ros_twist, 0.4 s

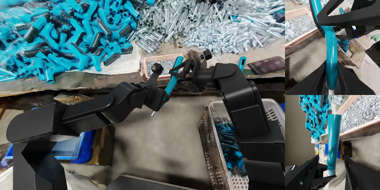R 563 2 737, 30 82 -49, 3 -52 -85, 67. L 489 37 709, 42 -59 -69, -54 -78 33, 27. Camera 243 41 1149, 48 15 -86, 17 -98 -8

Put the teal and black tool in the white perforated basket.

right_twist: {linear: {x: 0.001, y: 0.000, z: -0.002}, angular: {x: 0.00, y: 0.00, z: 0.00}}
right_gripper: {position: 0.068}
left_twist: {linear: {x: 0.000, y: 0.000, z: 0.000}, angular: {x: 0.00, y: 0.00, z: 0.00}}
left_gripper: {position: 0.000}
